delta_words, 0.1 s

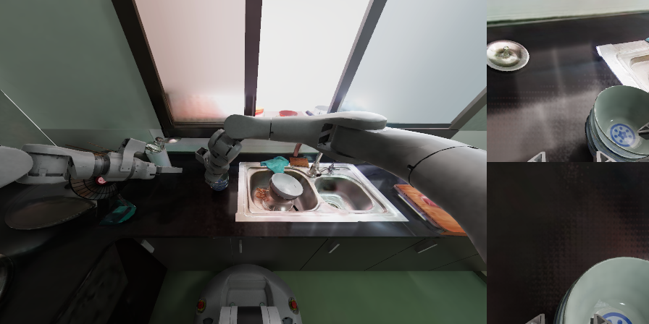R -158 495 482, -31 85 42, 54 -20 82, 26. L -297 406 457, 45 63 64, 88 -21 -42, 27. Base. Camera 615, 0 62 79, 100 0 0

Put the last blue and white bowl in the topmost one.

R right 23 up 31 near 11 tipaway 0 open 2 L right 0 tipaway 0 open 1 B500500500
